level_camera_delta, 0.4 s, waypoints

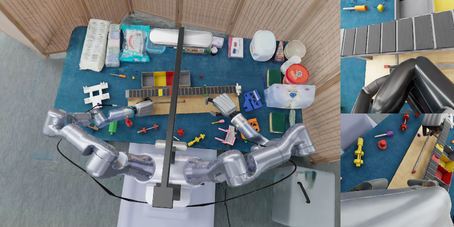R 194 1140 372, -61 79 -1, -48 -36 80, 37, tips -13 96 122, -23 133 135, -28 81 85, -45 82 78, -63 85 73. L -152 1266 432, -24 84 49, 97 26 4, 8, tips -7 96 111, 14 111 143, 16 84 79, 34 89 74, 51 87 66. Camera 1304, 0 96 29, 100 0 0

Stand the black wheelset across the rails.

R500500500500500500507t500501499i500499500 L501504508501501500492t500500500i500500500
